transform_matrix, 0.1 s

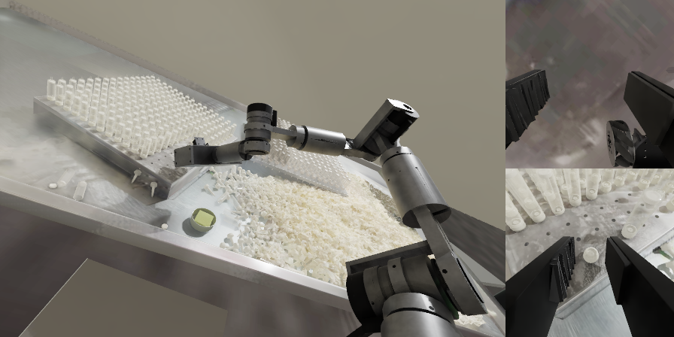R 793 -382 85, 73 -5 -68, -8 -100 0, 30. L 448 444 -427, 31 0 -95, -3 -100 -1, 72. Base. Head -46 41. Camera 322 -22 478, 50 -72 -49, -59 -69 41
right matrix: 0.677 -0.077 0.732 0.793 -0.054 -0.997 -0.054 -0.382 0.734 -0.003 -0.679 0.085; gripper: 0.030
left matrix: 0.951 -0.030 0.309 0.448 -0.032 -1.000 0.000 0.444 0.309 -0.009 -0.951 -0.427; gripper: 0.072
base: 0.000 0.000 0.000
head: -0.801 0.714

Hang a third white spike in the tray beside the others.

right matrix: 0.680 -0.132 0.722 0.783 -0.107 -0.991 -0.081 -0.385 0.726 -0.022 -0.688 0.112; gripper: 0.029
head: -0.799 0.714
